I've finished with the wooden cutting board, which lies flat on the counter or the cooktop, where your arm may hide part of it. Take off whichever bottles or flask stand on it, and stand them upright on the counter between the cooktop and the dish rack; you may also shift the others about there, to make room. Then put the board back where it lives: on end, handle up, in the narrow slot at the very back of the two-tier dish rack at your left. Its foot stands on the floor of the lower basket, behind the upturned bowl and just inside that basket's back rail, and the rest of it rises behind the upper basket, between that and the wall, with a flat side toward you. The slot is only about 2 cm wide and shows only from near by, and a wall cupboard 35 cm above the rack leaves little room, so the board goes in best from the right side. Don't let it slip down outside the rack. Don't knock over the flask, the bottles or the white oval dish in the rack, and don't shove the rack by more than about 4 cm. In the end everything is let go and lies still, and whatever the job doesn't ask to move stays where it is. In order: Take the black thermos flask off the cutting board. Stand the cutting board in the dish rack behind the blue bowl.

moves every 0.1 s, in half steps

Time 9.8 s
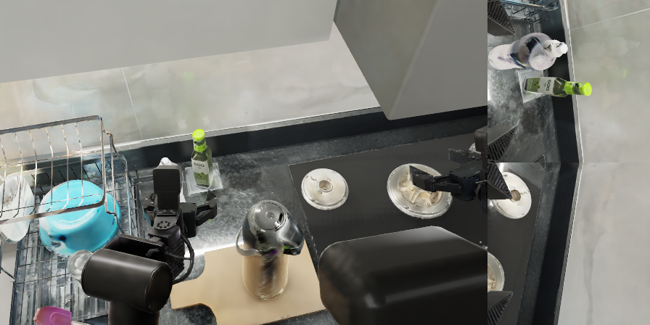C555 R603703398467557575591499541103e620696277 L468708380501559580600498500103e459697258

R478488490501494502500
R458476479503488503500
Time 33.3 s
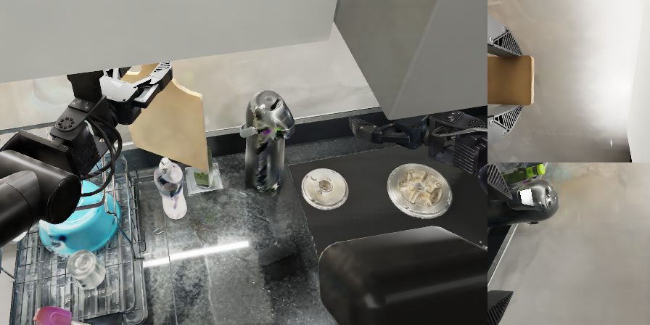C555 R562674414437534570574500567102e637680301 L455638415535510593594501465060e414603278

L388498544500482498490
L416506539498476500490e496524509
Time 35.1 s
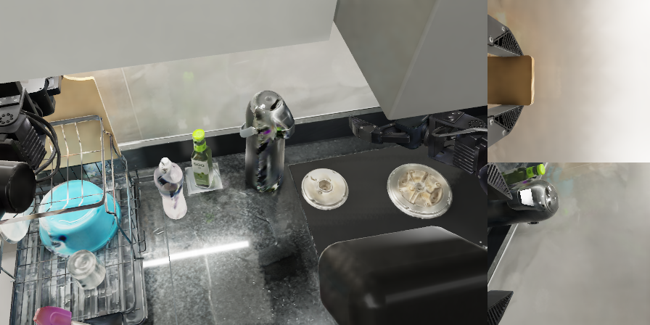C555 R562674414437534570574500567102e637680301 L395644420478516596598500522060e410613275

L447490489
L472494495
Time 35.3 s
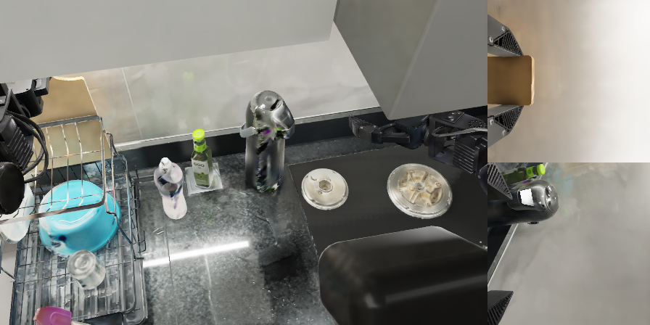C555 R562674414437534570574500567102e637680301 L391644419478516596597500522060e410614274

L488496497
L502496500
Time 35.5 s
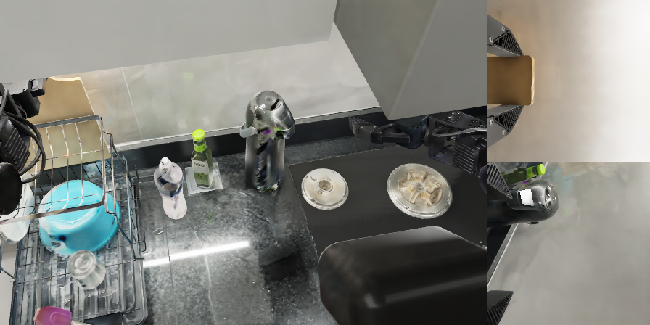C555 R562674414437534570574500567102e637680301 L390644419478516596597500523060e410614274

L502496500
L501496502
L500496502
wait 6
L502506500
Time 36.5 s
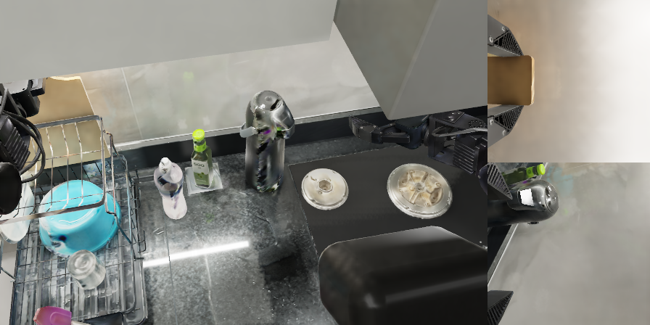C555 R562674414437534570574500567102e637680301 L390643419478516596597500523060e410614274

L504512501
L504518501
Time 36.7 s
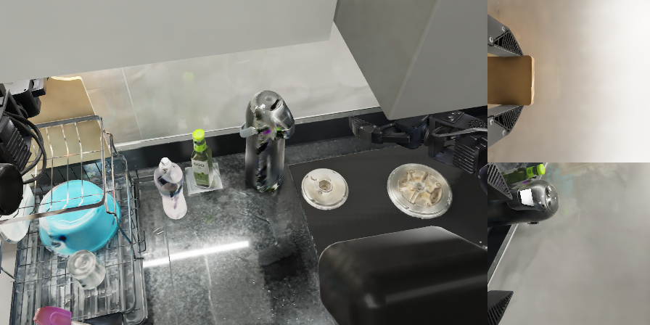C555 R562674414437534570574500567102e637680301 L390644420478515596597500523060e410614274

L504520499
L502518499
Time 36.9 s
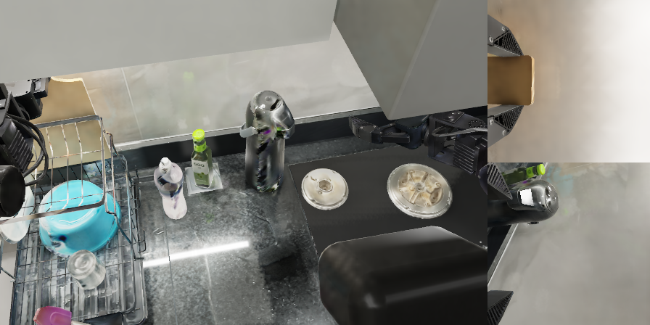C555 R562674414437534570574500567102e637680301 L390645420478515596597500523060e410614275

L502518499
L502518500
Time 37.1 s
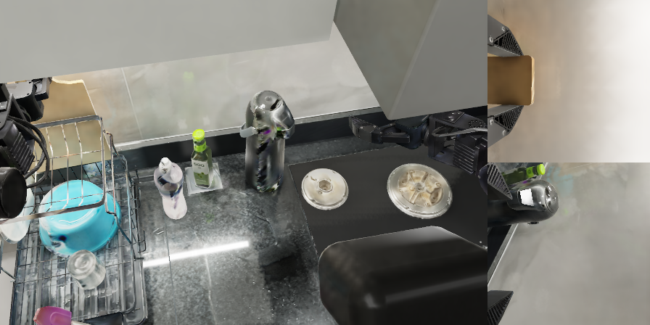C555 R562674414437534570574500567102e637680301 L390647420478515596597500523060e410615275

L502520500
L500522500
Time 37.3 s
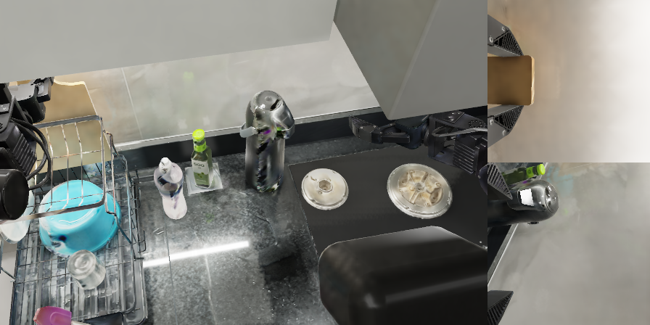C555 R562674414437534570574500567102e637680301 L391648420478515596597500523060e410615275

L500518498
L500518498
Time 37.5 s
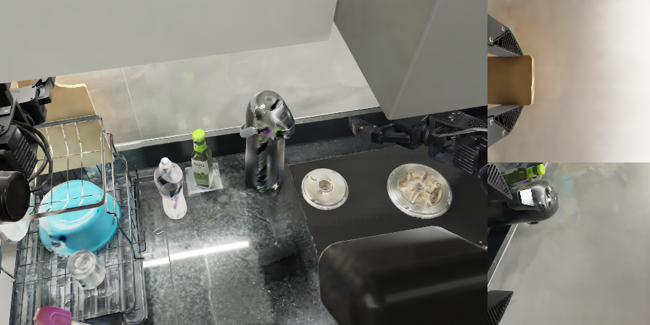C555 R562674414437534570574500567102e637680301 L391649420478515596597500523060e410615276

L500516498
L500520498
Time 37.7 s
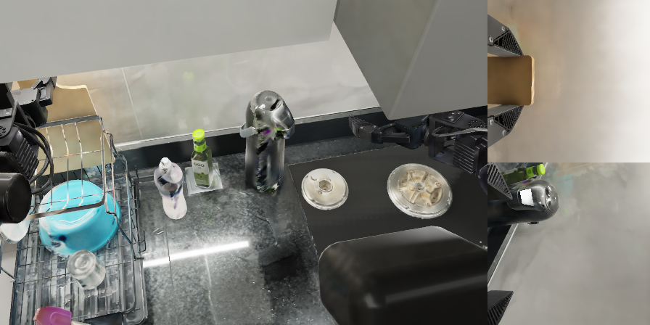C555 R562674414437534570574500567102e637680301 L391651420478515596597500523060e410615276

L499520498
L498522500
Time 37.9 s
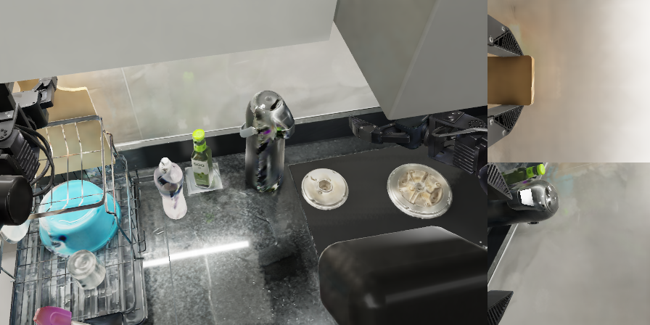C555 R562674414437534570574500567102e637680301 L391652419478515596597500523060e410616276

L500516500
L500516498
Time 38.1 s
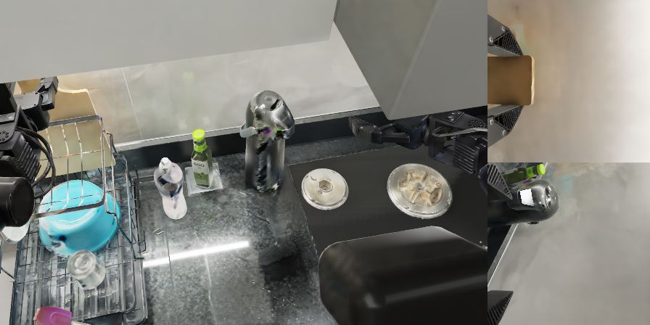C555 R562674414437534570574500567102e637680301 L391653420478515596597500523060e410616277

L501516496502500500490
L501520496
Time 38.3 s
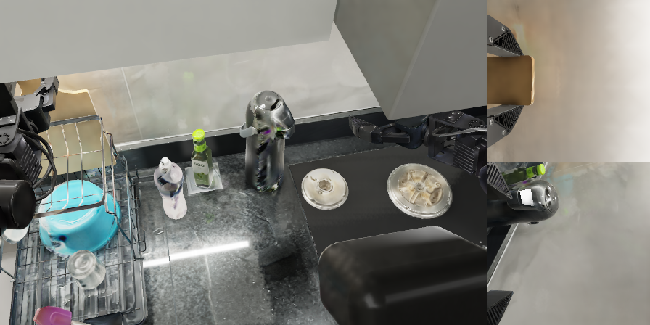C555 R562674414437534570574500567102e637680301 L391654419478514596597500523060e410617277

L501524496
L499522496501500502490
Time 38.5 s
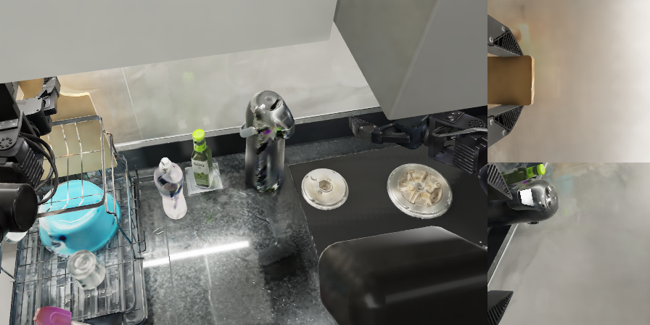C555 R562674414437534570574500567102e637680301 L391656419478513597597500522060e410617278

L499520498
L499526496
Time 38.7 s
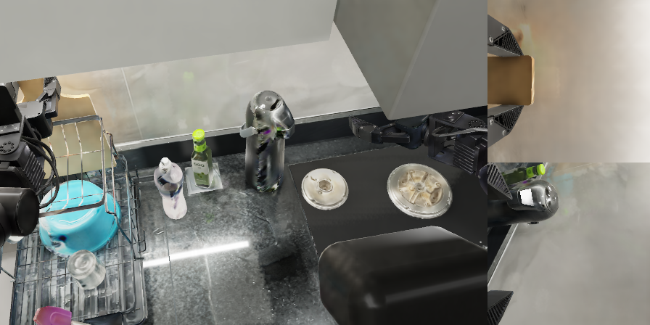C555 R562674414437534570574500567102e637680301 L391657419478513597597500522060e410618278

L501518496
L500516498500500500490
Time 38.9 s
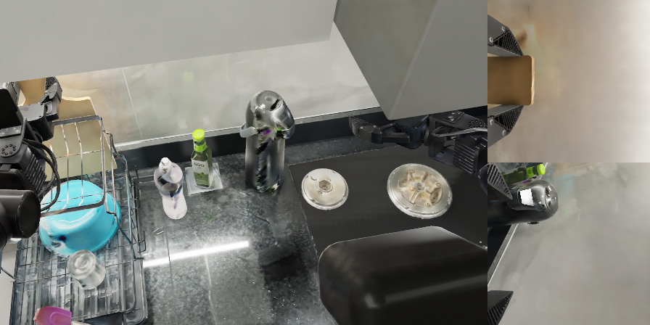C555 R562674414437534570574500567102e637680301 L391659419478513597597500522060e410618278

L500516498e500516502
L501522496502500500490e500516502
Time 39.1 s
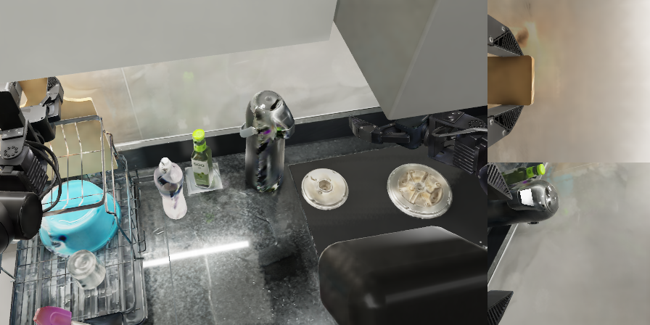C555 R562674414437534570574500567102e637680301 L391659419478511597598500522060e410619279

L497522495
L497526495
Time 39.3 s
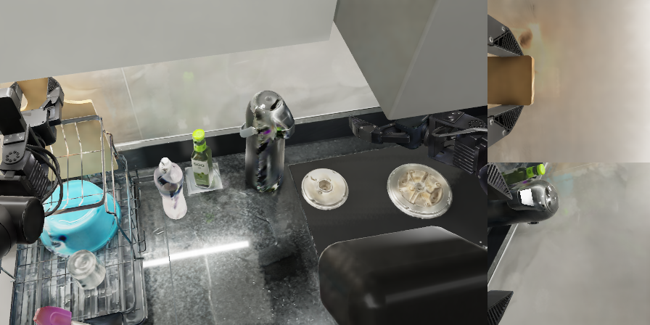C555 R562674414437534570574500567102e637680301 L391661418478511597597500522060e410621279

L499520496
L499520496502500500490
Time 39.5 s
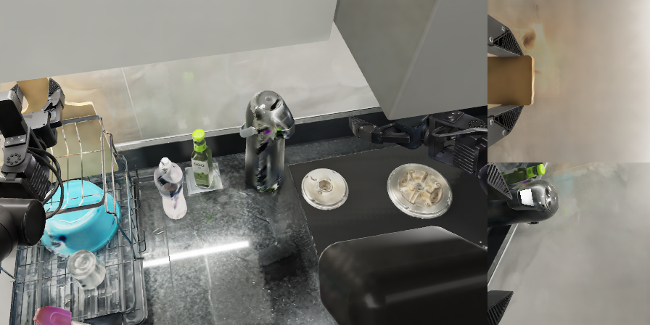C555 R562674414437534570574500567102e637680301 L391663418478510597597500522060e411621280

L499518496
L501522496
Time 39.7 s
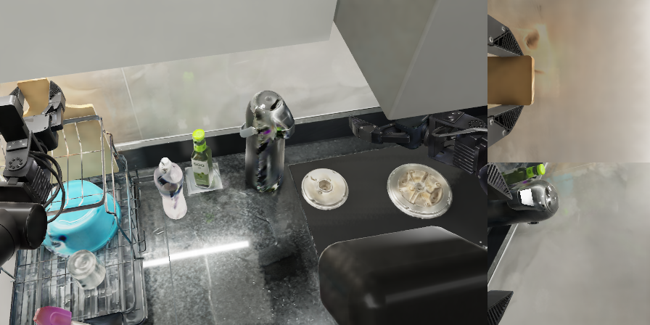C555 R562674414437534570574500567102e637680301 L391664418478510597597500522060e411622280

L500518498
L500518498
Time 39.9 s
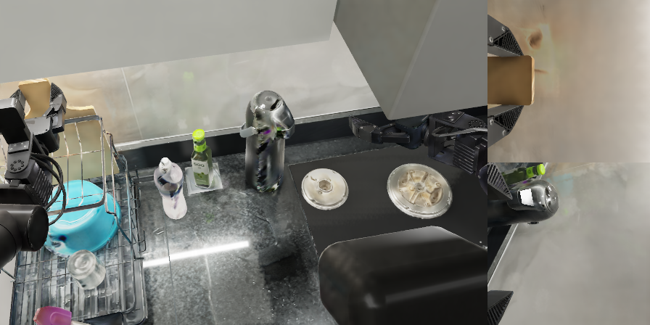C555 R562674414437534570574500567102e637680301 L391666418478510597597500522060e411622281

L501518496
L501518496
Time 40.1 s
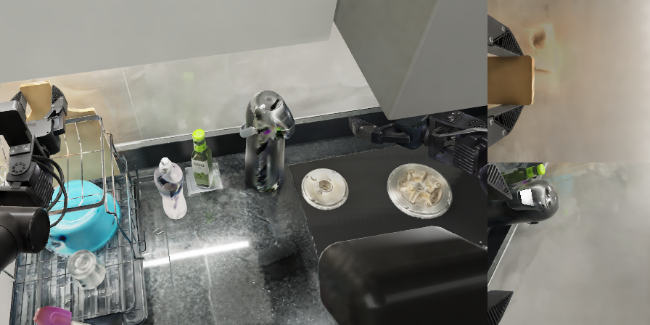C555 R562674414437534570574500567102e637680301 L391667417478510597598500522060e411623281

L499518496502500500490
L499518496
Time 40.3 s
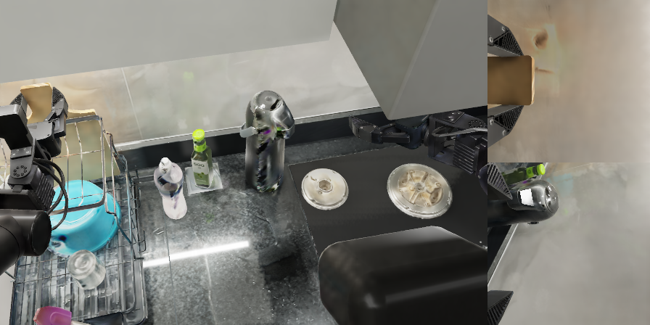C555 R562674414437534570574500567102e637680301 L391668417478508597598500522060e411623282

L500518498
L500518498
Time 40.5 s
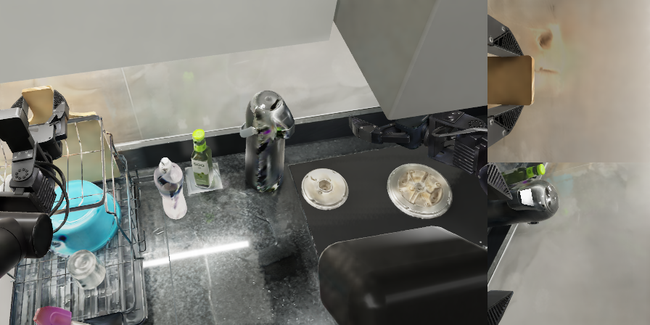C555 R562674414437534570574500567102e637680301 L391670417478509597598500522060e411624283

L500516500
L500520498
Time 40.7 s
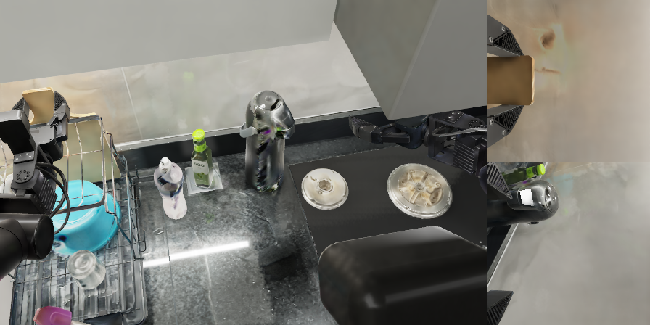C555 R562674414437534570574500567102e637680301 L391671417478508597598500522060e412625283

L500518498
L500520498
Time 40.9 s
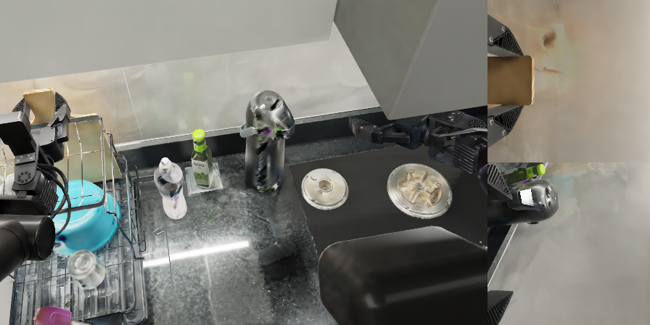C555 R562674414437534570574500567102e637680301 L391671417478507597597500522060e412625284

L500524498
L500530498
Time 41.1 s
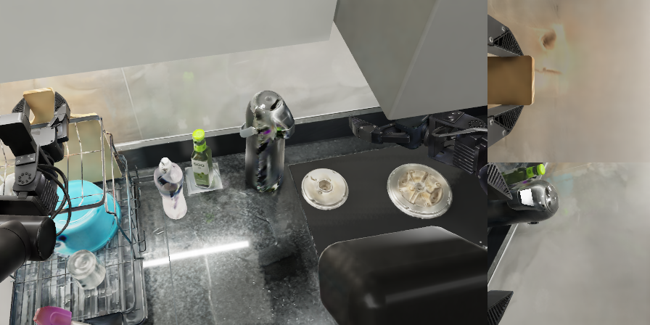C555 R562674414437534570574500567102e637680301 L391671417478507597597500522060e412626285

L501532496
L500500500500500500490
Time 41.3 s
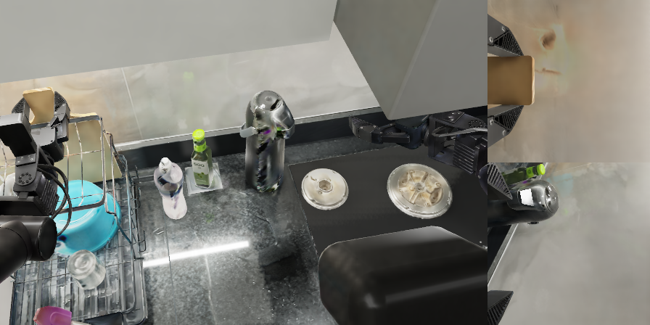C555 R562674414437534570574500567102e637680301 L391671418478506597597500523060e412626285

hold
hold
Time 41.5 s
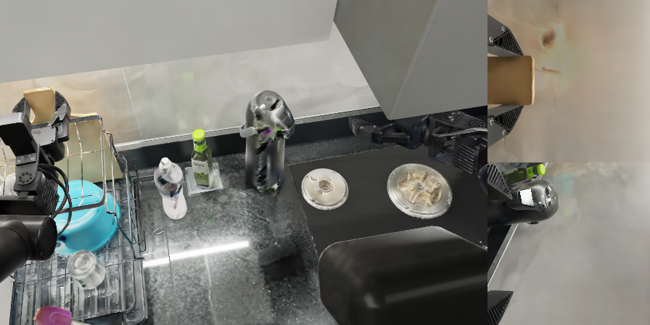C555 R562674414437534570574500567102e637680301 L391671418478506597597500522060e412626285

L498504500
L498504500
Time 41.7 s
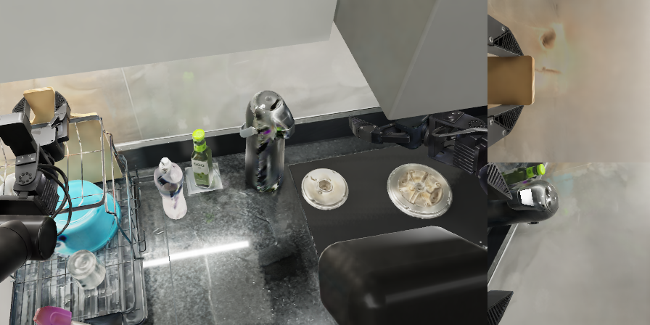C555 R562674414437534570574500567102e637680301 L391671418478506597597500522060e412626285

L498502500500500500526
L498502500500500500526
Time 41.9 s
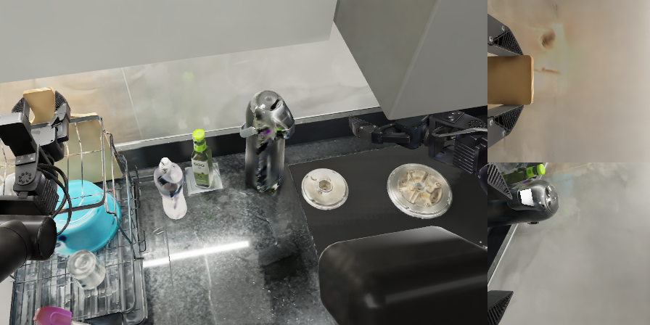C555 R562674414437534570574500567102e637680301 L391671418478506597597500522068e412626285

L499504498500500500523
L500508498498500500511
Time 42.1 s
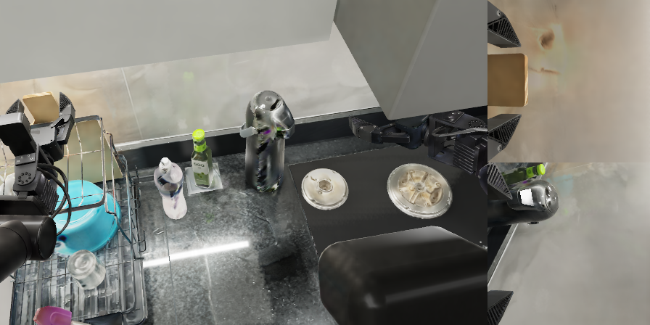C555 R562674414437534570574500567102e637680301 L391671418478505597597500522083e412626285

L500506498
hold
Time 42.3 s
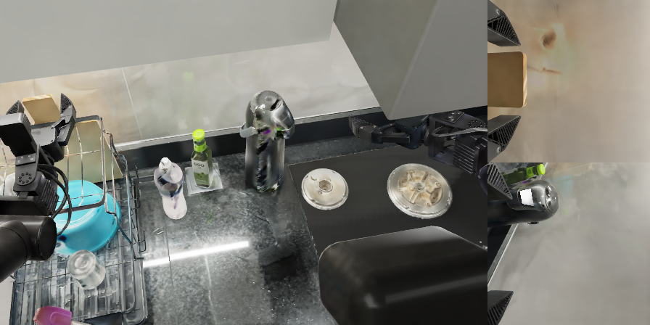C555 R562674414437534570574500567102e637680301 L391672418478506597597500522085e412626285

hold
hold
L504496483
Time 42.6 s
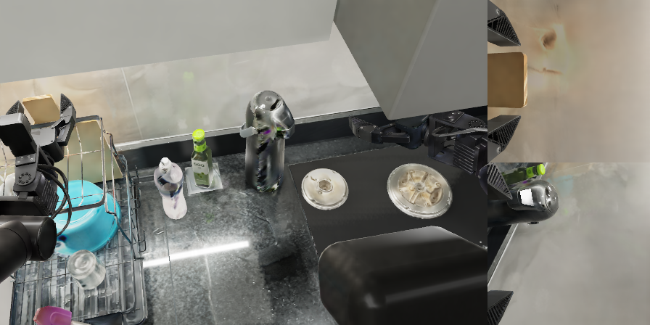C555 R562674414437534570574500567102e637680301 L391672417478506597598500522085e412626284

L509492465
L509478440
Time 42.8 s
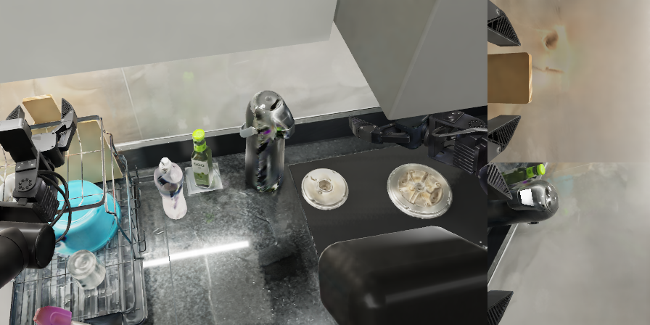C555 R562674414437534570574500567102e637680301 L393671412478507597598500522085e410626279

L513466425
L509452422
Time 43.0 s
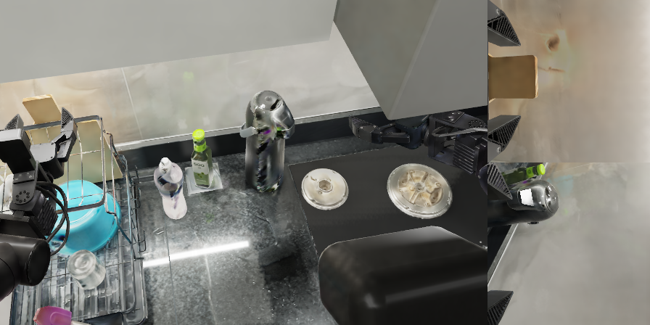C555 R562674414437534570574500567102e637680301 L394670406479508597598501521085e408626271

L509444424505498497500
L505446441507496496500
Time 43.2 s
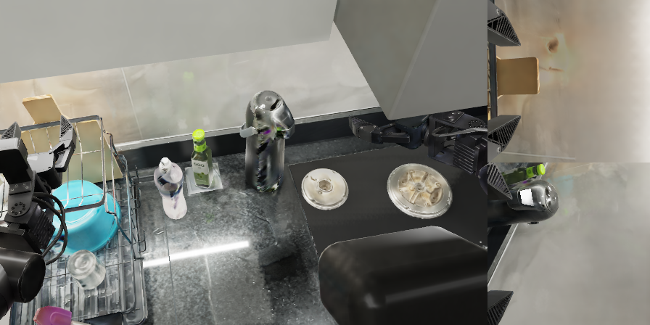C555 R562674414437534570574500567102e637680301 L397666397479509597598501521085e408633255

L497452456509496496500e510544426
L500474477e506512468
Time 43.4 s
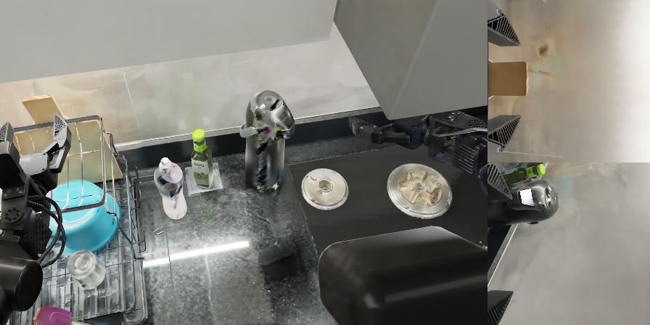C555 R562674414437534570574500567102e637680301 L396661394478505597598500522085e409637249

L499502489
L500508498
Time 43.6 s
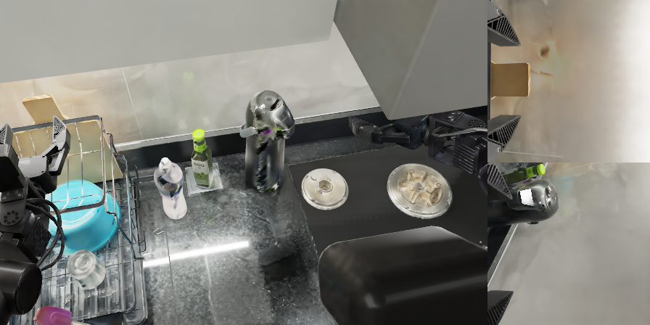C555 R562674414437534570574500567102e637680301 L396662393478506597597500522085e409637248

hold
hold
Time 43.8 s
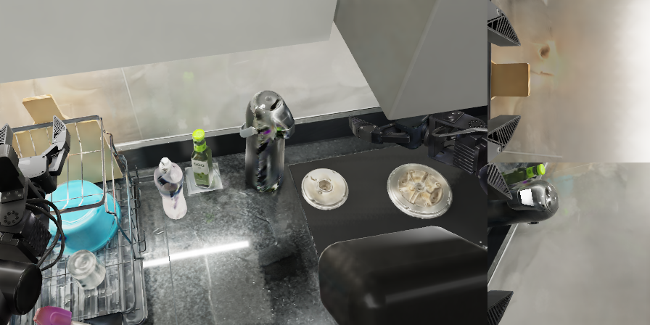C555 R562674414437534570574500567102e637680301 L396662393478506597597500522085e409637248

hold
hold
